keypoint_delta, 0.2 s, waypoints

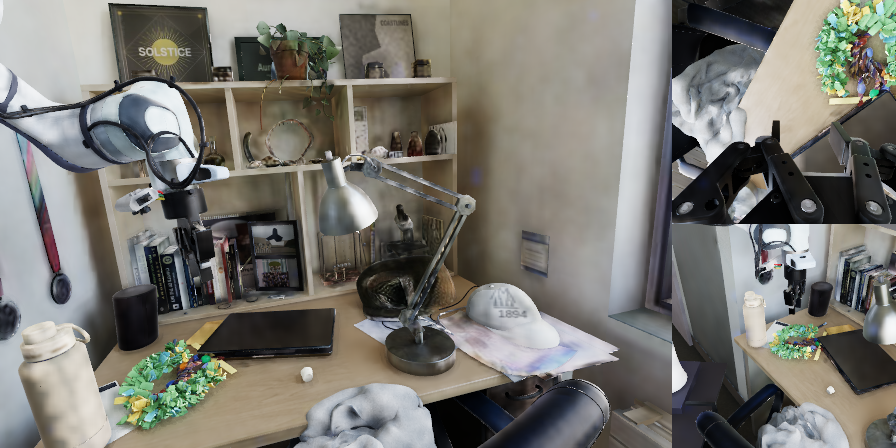R -275 193 597, 8 100 -2, -67 7 74, 50. Camera 489, -1 19 98, 100 7 0

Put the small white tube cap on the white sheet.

R532536511500500496505500512
